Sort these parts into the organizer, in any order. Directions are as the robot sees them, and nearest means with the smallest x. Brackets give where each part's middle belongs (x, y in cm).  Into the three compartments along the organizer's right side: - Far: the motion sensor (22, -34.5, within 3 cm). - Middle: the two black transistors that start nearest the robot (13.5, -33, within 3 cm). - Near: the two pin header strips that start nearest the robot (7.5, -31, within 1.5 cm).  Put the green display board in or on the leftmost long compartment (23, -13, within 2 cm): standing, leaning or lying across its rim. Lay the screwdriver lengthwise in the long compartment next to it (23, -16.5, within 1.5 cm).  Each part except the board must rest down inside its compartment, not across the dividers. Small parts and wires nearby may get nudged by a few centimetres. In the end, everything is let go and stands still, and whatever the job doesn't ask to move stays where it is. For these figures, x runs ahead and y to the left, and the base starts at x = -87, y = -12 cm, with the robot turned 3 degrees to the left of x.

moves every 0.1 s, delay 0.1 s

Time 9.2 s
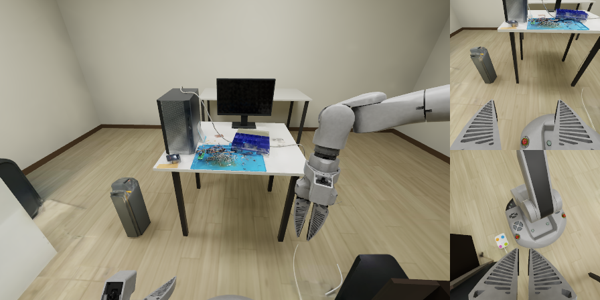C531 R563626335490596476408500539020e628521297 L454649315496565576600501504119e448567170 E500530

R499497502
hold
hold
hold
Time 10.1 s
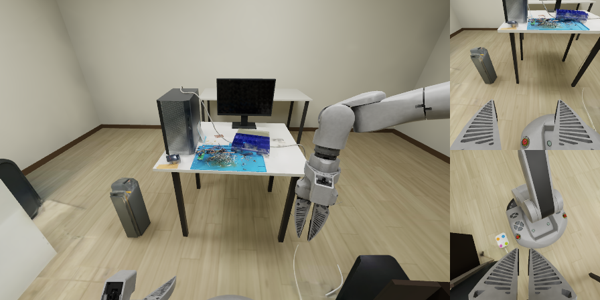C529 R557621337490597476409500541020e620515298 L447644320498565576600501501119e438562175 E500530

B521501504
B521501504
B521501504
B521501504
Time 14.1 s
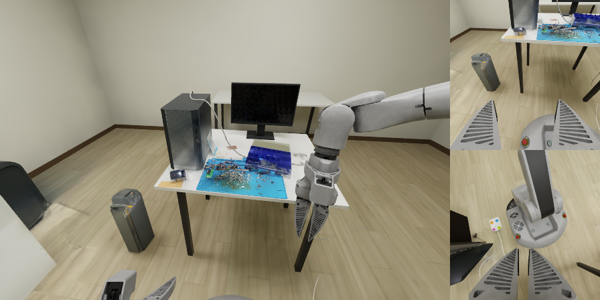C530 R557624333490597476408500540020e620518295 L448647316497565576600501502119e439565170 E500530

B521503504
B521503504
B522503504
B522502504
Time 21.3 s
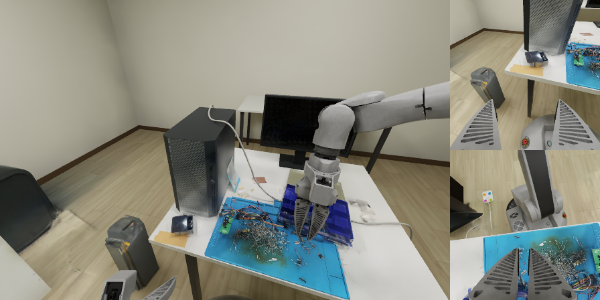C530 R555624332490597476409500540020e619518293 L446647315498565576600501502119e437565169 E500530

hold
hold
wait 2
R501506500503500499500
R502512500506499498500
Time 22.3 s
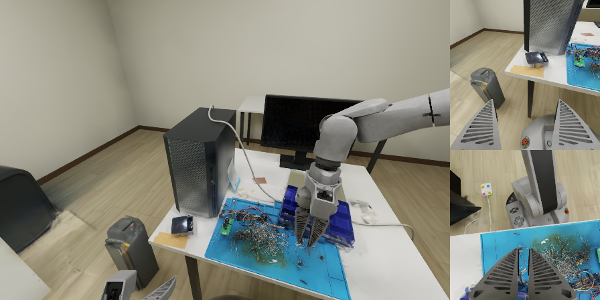C530 R559629334492598483408500540020e623516293 L449646319498565576600501501119e439564174 E500530

R502513502508498497500
R501513500507499498500
R501512501506499498500
R501512501506499498500e501496497
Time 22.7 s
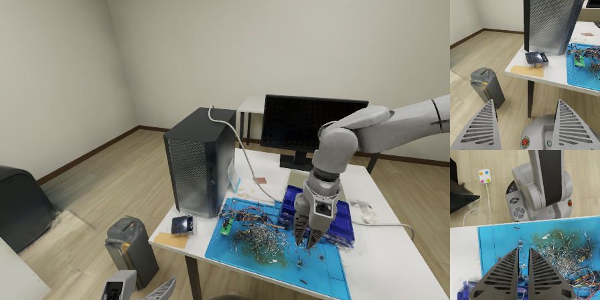C530 R560634335497600493407499537020e624515292 L449646319498565576600501501119e439564174 E500530

R502514500507499498500e501497497
R502512502507499498500
R501512502507499498500
R501513501507499498500
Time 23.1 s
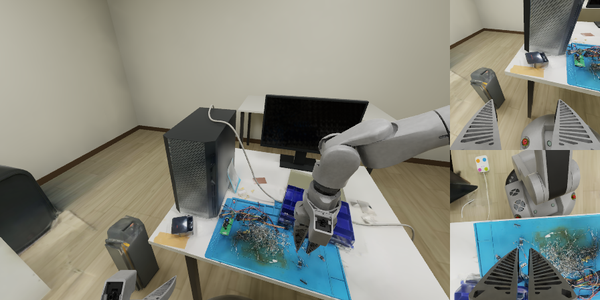C530 R561639336500600502406499535020e624515291 L449646319498565576600501501119e439564174 E500530

R500510499504499499500
R500509499503500499500
R501510500504500498500
R501510499504499498500
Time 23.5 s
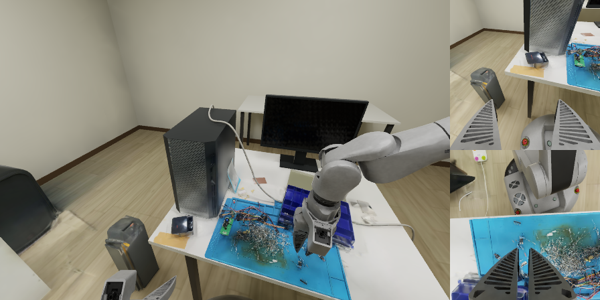C530 R562643336503599510406499534020e625516290 L449646319498565576600501501119e439564174 E500530

R500509499504499499500
R500508499504499499500
R500507499503499499500
R500507499503499499500
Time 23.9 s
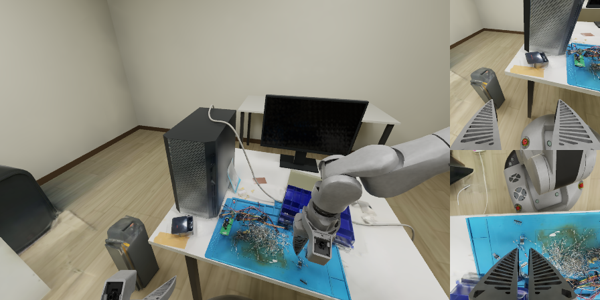C530 R562646336504599515406499533020e625517290 L449646319498565576600501501119e439564174 E500530

R500507499e502510498
R500506499502500499500e503511497
R500504499
R500504499502500500500
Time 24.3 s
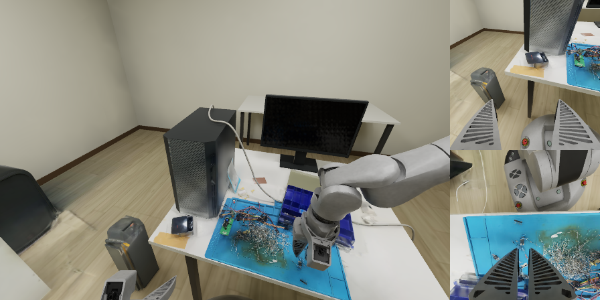C530 R562649336506598518405500532020e625520290 L449646319498565576600501501119e439564174 E500530

R501504500
R501505499502500499500
R500505500
R500506498502500499500
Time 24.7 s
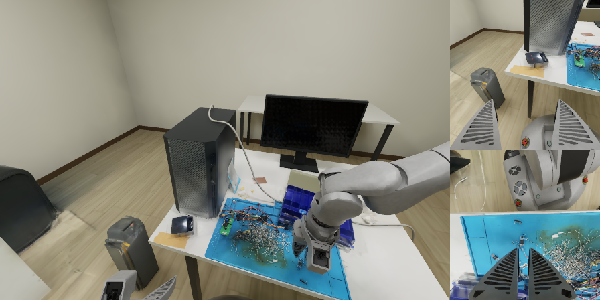C530 R562650336506598521405499532020e625522290 L449646319498565576600501501119e439564174 E500530

R501505499503500499500e502508497
R501505498502499499500e502509497
R501506498502500499500
R501504500
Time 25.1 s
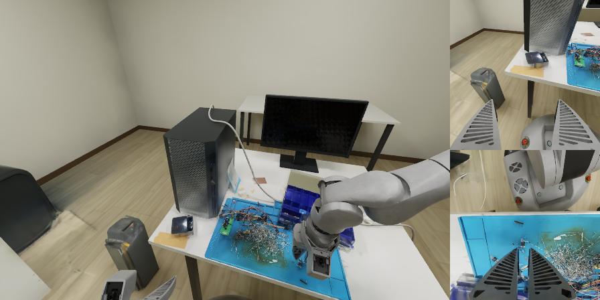C530 R563652336507597524405500531020e625524290 L449646319498565576600501501119e439564174 E500530

R500502499
hold
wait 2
R501505502
R501510504501499500500
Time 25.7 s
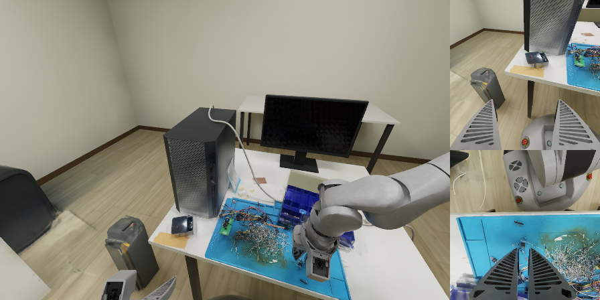C530 R563654336508597524405500531020e625525291 L449646319498565576600501501119e439564174 E500530

R500507504
R501507502
R501508503500499500500
R501507502
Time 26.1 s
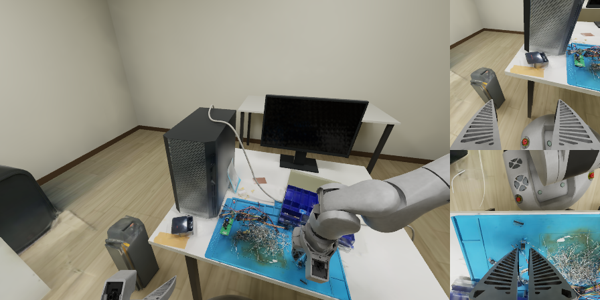C530 R563656337508596525405500530020e624526292 L449646319498565576600501501119e439564174 E500530

R499506501e501507498
R499504500e502507497
R501504498
R501503499
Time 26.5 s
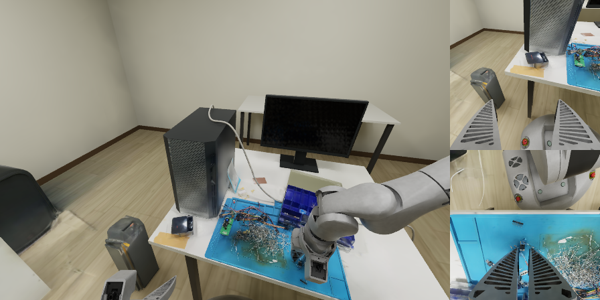C530 R563658337508596525404500530020e624528292 L449646319498565576600501501119e439564174 E500530

R500502500
hold
R499501501
hold
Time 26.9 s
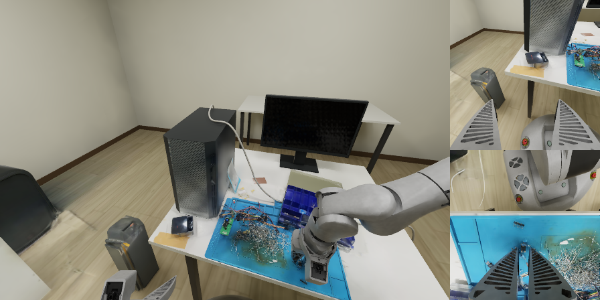C530 R563659337508596525404500530019e624528292 L449646319498565576600501501119e439564174 E500530

R500501501
R500501501500500500495
R499501501500500501495
R500501501500500500495
R499501500500500500495
R499500500500500501495
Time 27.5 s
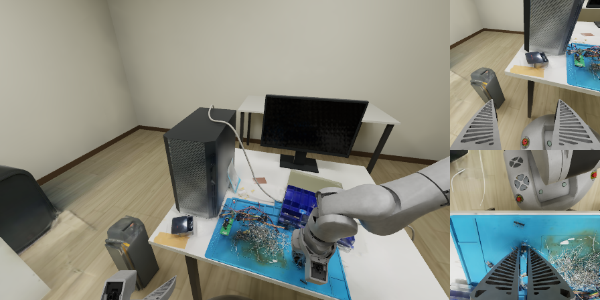C530 R564659337509596525404501530011e624528292 L449646319498565576600501501119e439564174 E500530

R498500501500500501495
R497500501500500501495
R497500501500499501495
R497500501500499501495
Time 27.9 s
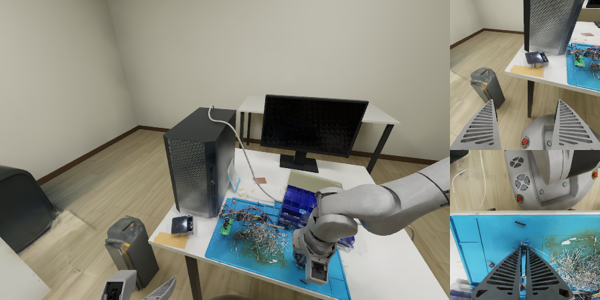C530 R564659337509596525405501530008e624528292 L449646319498565576600501501119e439564174 E500530

R497500501500500501508
R497494501
R497489501
R498485500
